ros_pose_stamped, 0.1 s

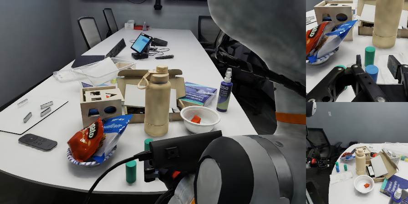R 328 245 119, 85 -46 -25, -48 -88 -3, 48. Camera 71 569 457, 60 -67 -44, -73 -68 3
pose: {position: {x: 0.3275, y: 0.2447, z: 0.1186}, orientation: {x: 0.762, y: -0.204, z: 0.598, w: 0.142}}
gripper: {position: 0.0476}

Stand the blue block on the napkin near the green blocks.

pose: {position: {x: 0.3248, y: 0.2406, z: 0.1185}, orientation: {x: 0.769, y: -0.200, z: 0.588, w: 0.154}}
gripper: {position: 0.0481}
